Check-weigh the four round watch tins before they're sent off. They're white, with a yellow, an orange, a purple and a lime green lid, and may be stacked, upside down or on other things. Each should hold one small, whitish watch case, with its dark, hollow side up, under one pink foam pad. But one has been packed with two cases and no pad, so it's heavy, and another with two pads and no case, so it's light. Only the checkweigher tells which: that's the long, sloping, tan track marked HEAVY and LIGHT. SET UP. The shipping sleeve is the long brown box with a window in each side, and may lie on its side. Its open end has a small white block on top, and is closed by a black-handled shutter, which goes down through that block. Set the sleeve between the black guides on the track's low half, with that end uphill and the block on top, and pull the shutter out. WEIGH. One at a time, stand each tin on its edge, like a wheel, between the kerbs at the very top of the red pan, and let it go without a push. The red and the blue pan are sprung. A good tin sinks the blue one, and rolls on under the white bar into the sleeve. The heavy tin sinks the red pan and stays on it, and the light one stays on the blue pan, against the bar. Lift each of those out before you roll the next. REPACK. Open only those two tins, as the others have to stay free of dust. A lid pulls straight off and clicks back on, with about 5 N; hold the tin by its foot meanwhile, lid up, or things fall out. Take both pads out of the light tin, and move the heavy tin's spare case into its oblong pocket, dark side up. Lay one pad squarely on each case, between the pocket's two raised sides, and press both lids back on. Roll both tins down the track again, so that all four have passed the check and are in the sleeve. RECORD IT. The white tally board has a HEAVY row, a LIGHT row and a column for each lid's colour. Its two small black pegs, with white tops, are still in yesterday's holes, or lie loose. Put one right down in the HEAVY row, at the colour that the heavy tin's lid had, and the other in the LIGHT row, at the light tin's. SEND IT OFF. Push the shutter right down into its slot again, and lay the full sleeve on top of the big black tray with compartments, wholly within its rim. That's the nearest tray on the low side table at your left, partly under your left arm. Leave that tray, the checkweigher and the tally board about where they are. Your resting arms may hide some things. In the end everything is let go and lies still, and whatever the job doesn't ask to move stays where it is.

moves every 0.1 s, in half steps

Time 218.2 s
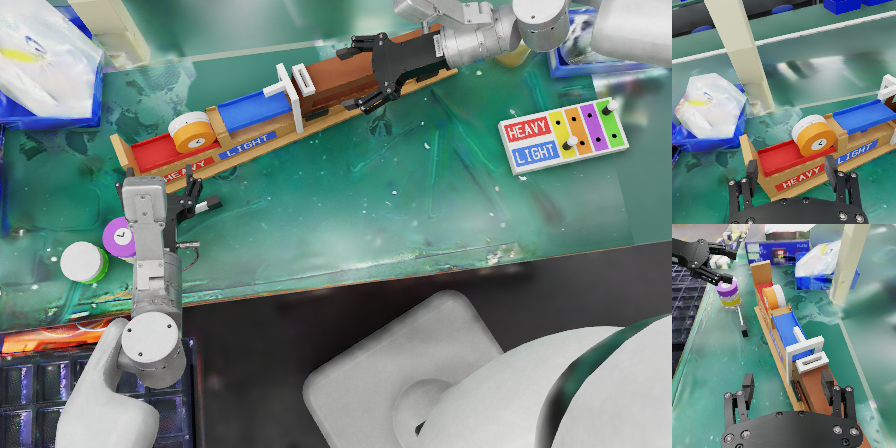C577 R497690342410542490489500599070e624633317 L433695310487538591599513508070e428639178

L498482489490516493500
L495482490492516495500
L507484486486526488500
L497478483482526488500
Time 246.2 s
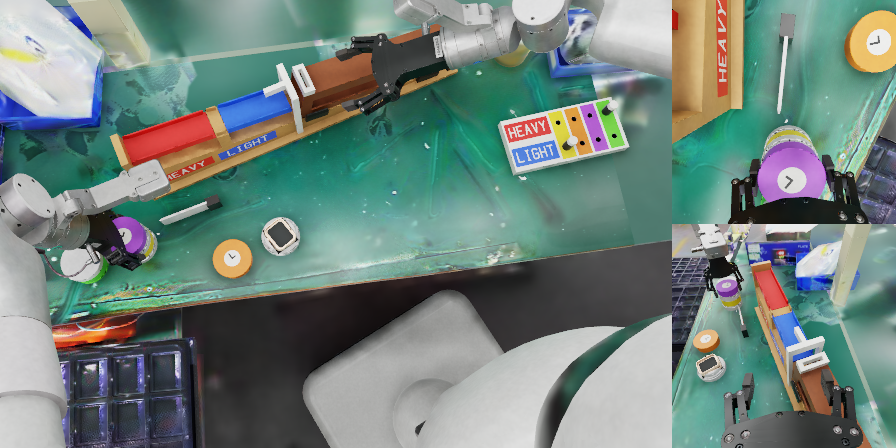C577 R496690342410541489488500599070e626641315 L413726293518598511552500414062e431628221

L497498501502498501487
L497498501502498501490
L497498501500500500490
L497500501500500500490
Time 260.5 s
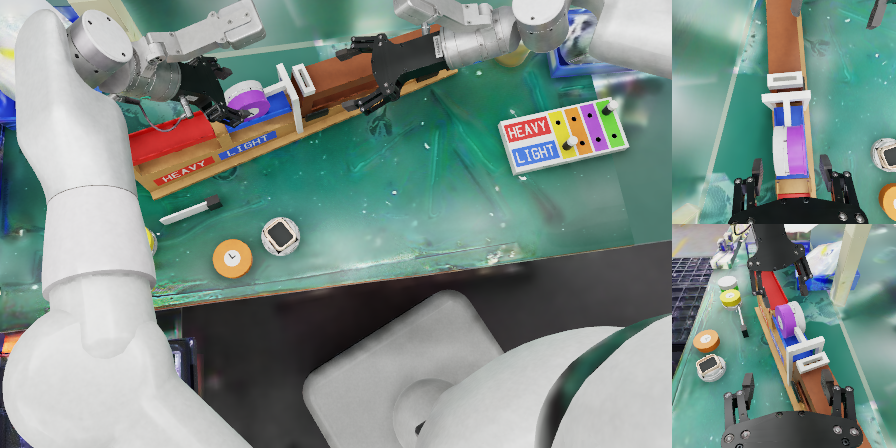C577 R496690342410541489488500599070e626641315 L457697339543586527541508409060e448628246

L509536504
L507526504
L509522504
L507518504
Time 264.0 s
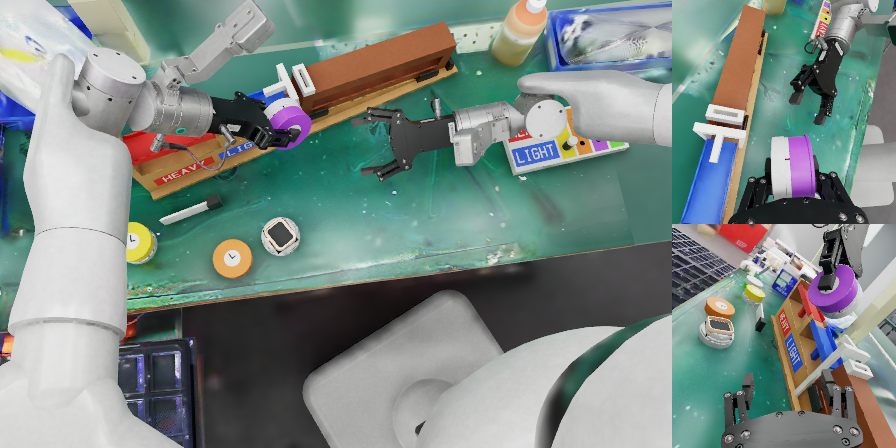C577 R503712324402510483480441578070e625656311 L478693325566572520556471422036e439626236

R500532471513492509500 L537512465488490482490e481506474
R491524470512494510500e488536490 L535526468488490482490e487516480
R483516467521492516500e483542486 L536540466487486480490
R485518469514494512500 L528542468488490482490
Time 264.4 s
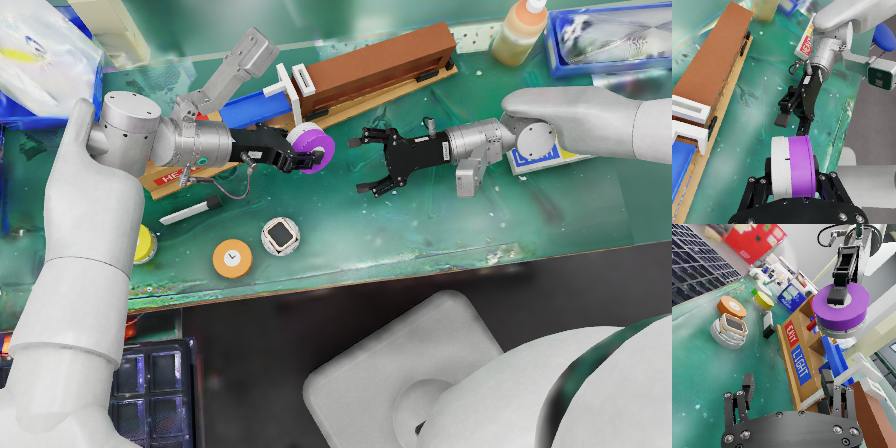C577 R501716318402504479482430569070e622662309 L485698318574564520557456430036e436630231

R493510486 L526542474488490482490
R498504496 L526542479489488481490
L523548477488490482490
L513526487492494490490
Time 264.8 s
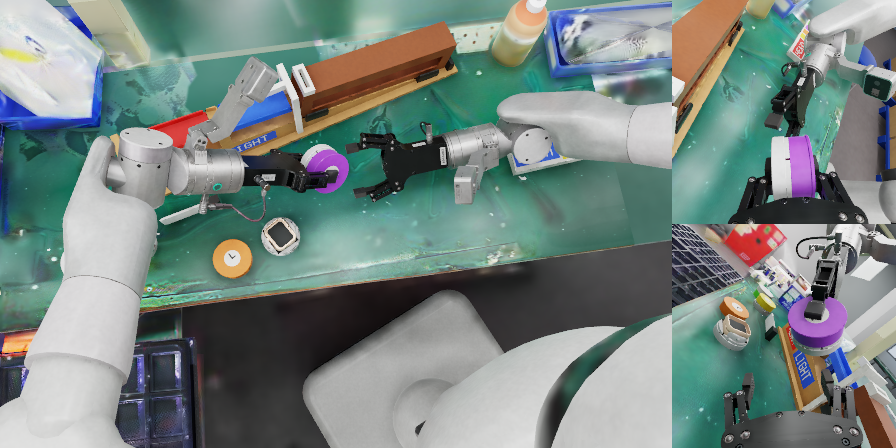C577 R500717317402503478482429568070e621664309 L490706314580557520555445438036e435637229

L510522492495494492490
L510522492494494491490
L510526488492494490490
L507520493495496492490
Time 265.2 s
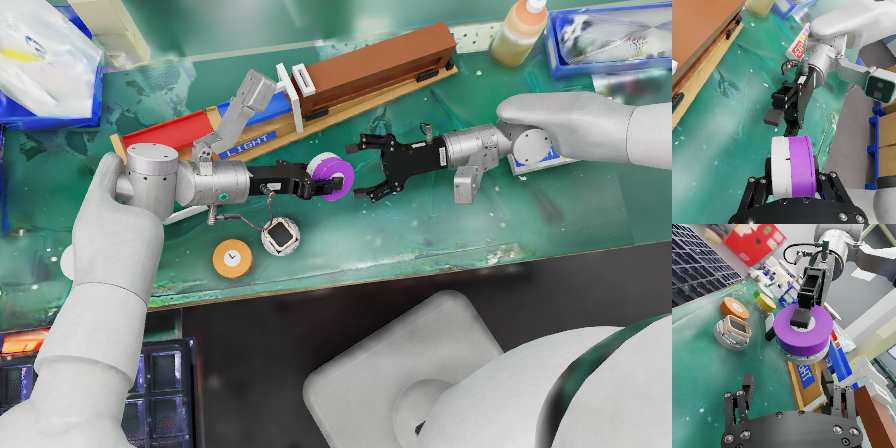C577 R500717317402503478482429568070e621664309 L492710312582553521554439442036e435641228

L506518494496496495490
L505514496496496495490
L505514496496496495490
L505514496497496493490
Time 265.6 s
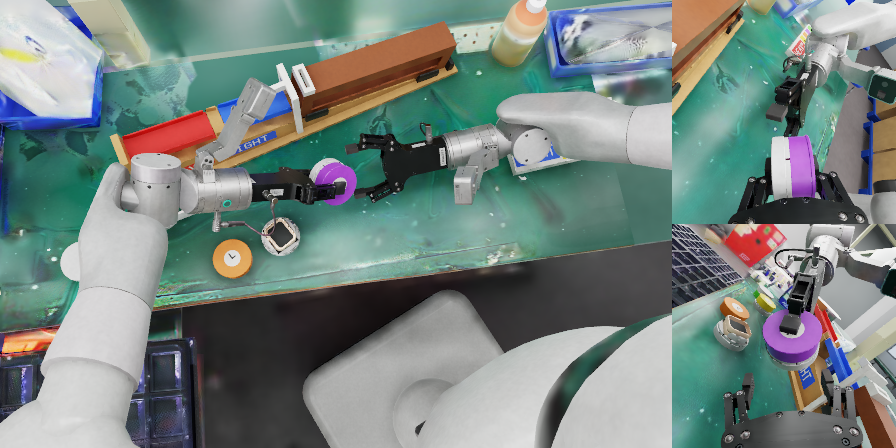C577 R500717317402503478482429568070e621664309 L493713311583551522553436445036e435643228

L505512496499496494490
L504508498
hold
hold
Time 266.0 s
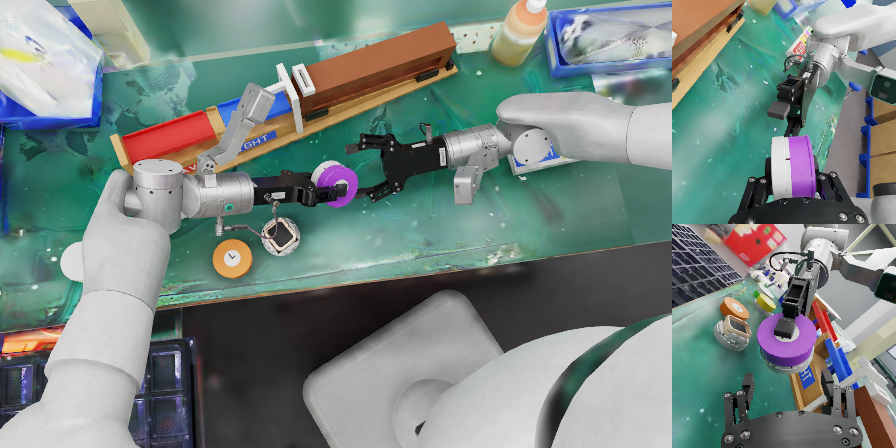C577 R500717317402503478482429568070e621664309 L494714311584549522553435445036e435644227

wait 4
R492494495
R482488488
R475486484
R475488486
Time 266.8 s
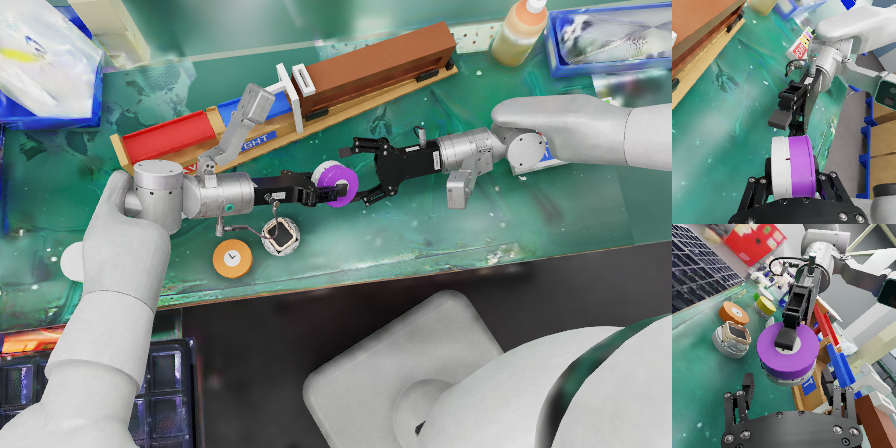C577 R497716315402503478482429568070e620664309 L494714311584549523553435446036e435644227

R479490489
R482492491
R486492493
R486492493
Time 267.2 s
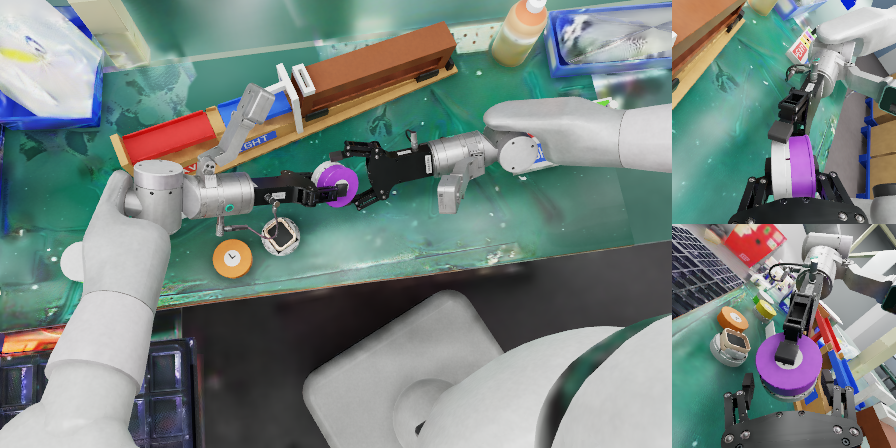C577 R494715313402503478482429568070e619664309 L494714311584549523553435446036e435644227

R489494495
R490494493
R489494495
R493494496499500502480
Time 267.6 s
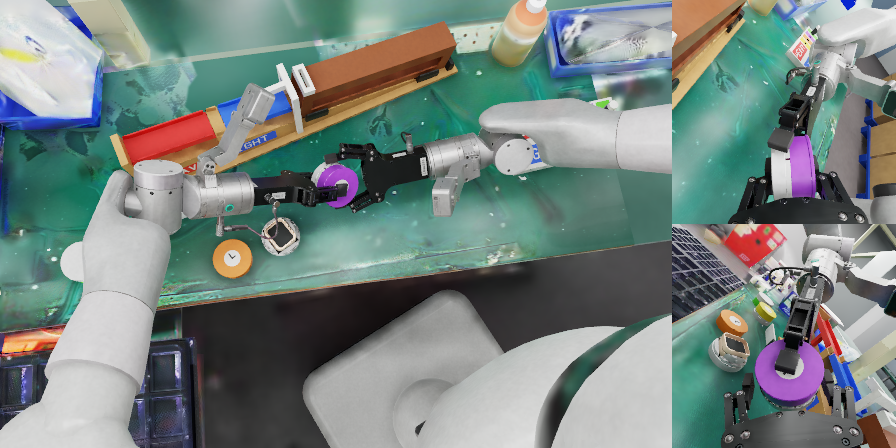C577 R492714312402503478483429568067e618665310 L494714311584549523553435446036e435644227

R497496498500500500480
R498498499500500500487
R498498499500498500490
R500498500500498500490
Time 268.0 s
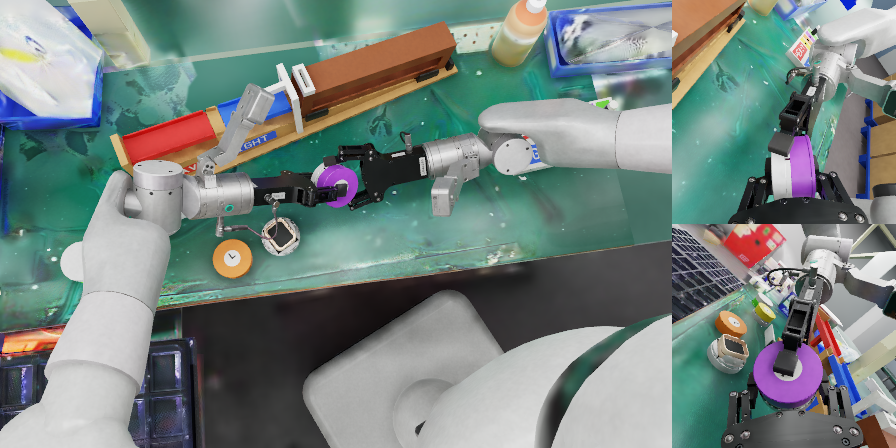C577 R492714312402503478483429568061e618665310 L494714311584549523553435446036e435644227

R498498499500500500490
hold
hold
hold
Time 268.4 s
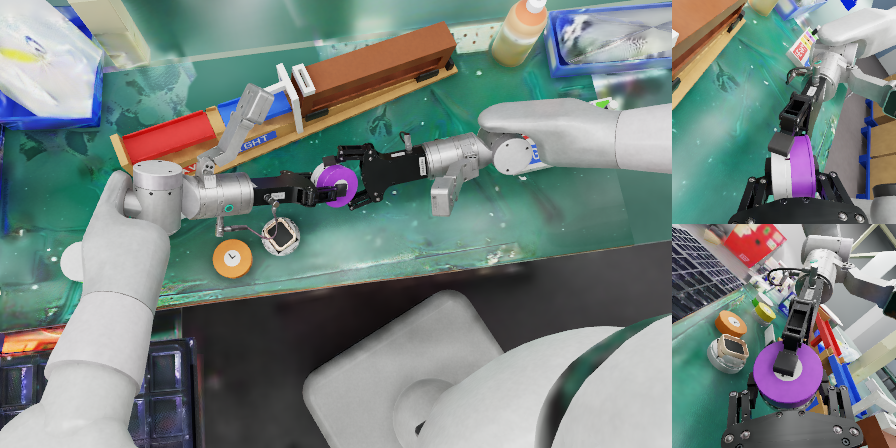C577 R492714312402503478483429568061e618665310 L493714311584549523553435446036e435644227

hold
L500500500498500499517
L500500500498500499517
L500500500500500500514
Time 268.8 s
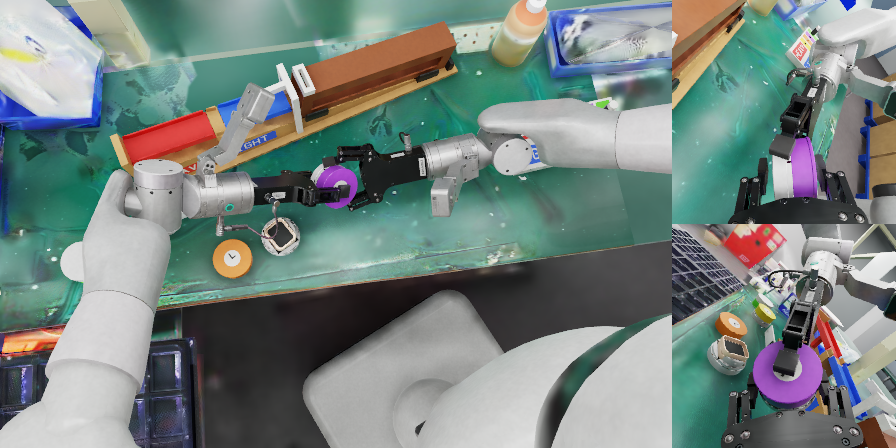C577 R492714312402503478483429568061e618665310 L494714311584549522553435446050e435644227

hold
hold
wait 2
L483492496
L469482492
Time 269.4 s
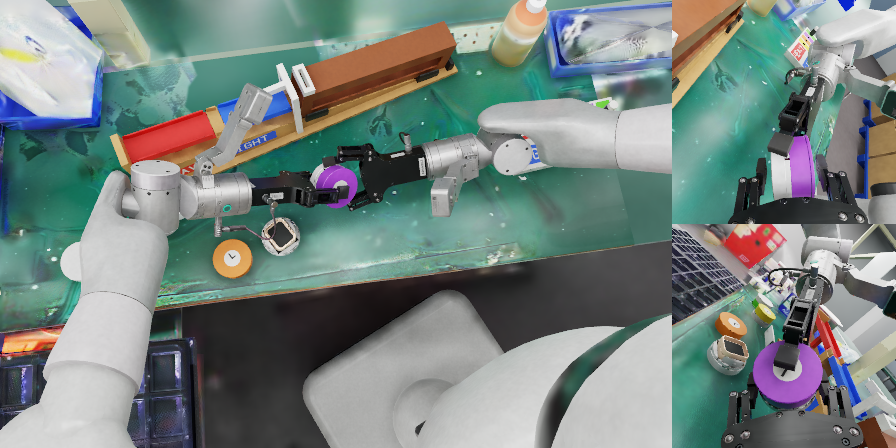C577 R492714312402503478483429568061e618665310 L492713310584549522552434446052e435644226

L453474488
L444470487
R500514500488502490490 L452484490512510508500
R501526498475504479490 L466498494523518515500
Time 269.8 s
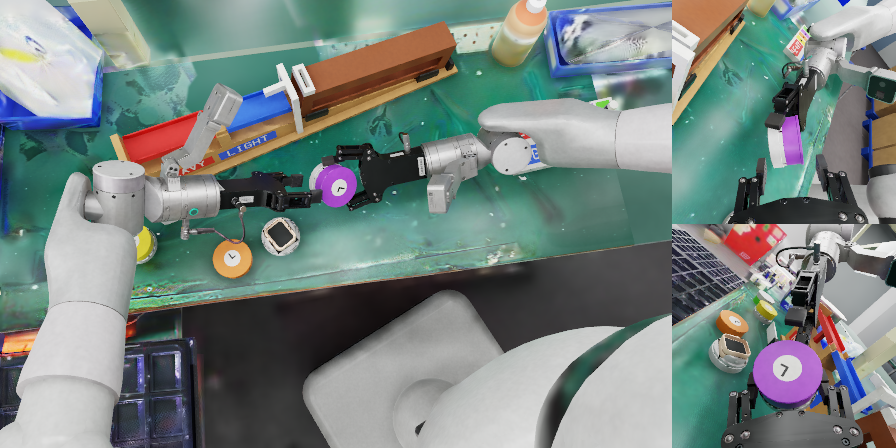C577 R492716312402506479480435573061e618664310 L483709308584550521552440439052e433641224

R502528494472504477490 L485516497527522518519
R502528494472506477490 L496524499528522516519
R500528493470506476490 L503530499528522516512
R500528493470504476490 L504532498528522516500
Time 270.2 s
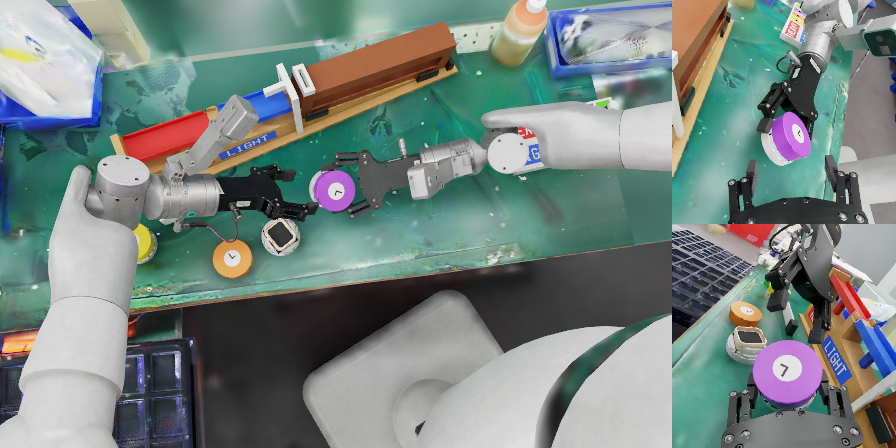C577 R492722312404519481474457586061e619662311 L481713308581556520547461421070e434641225

R501526496470504476490 L507530500528522516500
R501526496470506476490 L509530501526522515500
R502526494472506477490 L512530500526522515500
R502528494472504477490 L513530502528522516500
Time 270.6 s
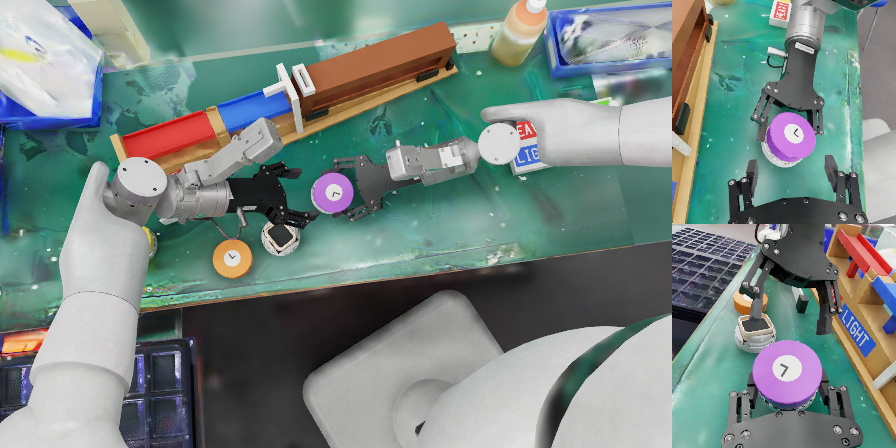C577 R492728311407532480473481594061e618661312 L482719309577561520536484408070e435642227

R499526494474504478490 L516526501526520515500
R498520496479504481490 L519520500521518511500
R498516496483502486490e495510497 L514516500516514508500
R498508499490500493490e499510494 L510510499508508505500
